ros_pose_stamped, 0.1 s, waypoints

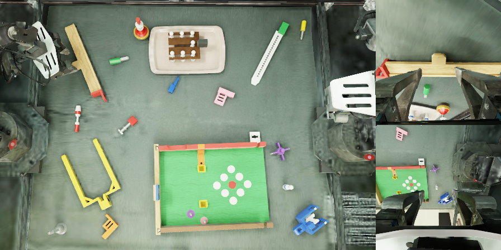R 1 -294 340, -1 -1 -100, 1 -100 1, 50. L 219 313 49, 9 -25 -96, 91 42 -3, 51. Camera -116 -4 858, 18 -2 -98, 0 -100 2
right_pose: {position: {x: 0.0014, y: -0.2937, z: 0.3398}, orientation: {x: 1.000, y: 0.005, z: -0.005, w: 0.005}}
right_gripper: {position: 0.0497}
left_pose: {position: {x: 0.2191, y: 0.3127, z: 0.0491}, orientation: {x: 0.531, y: 0.837, z: -0.084, w: 0.106}}
left_gripper: {position: 0.0508}

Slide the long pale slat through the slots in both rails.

right_pose: {position: {x: 0.0012, y: -0.2937, z: 0.3395}, orientation: {x: 1.000, y: 0.008, z: -0.007, w: 0.002}}
right_gripper: {position: 0.0508}
left_pose: {position: {x: 0.2179, y: 0.3115, z: 0.0449}, orientation: {x: 0.534, y: 0.835, z: -0.082, w: 0.105}}
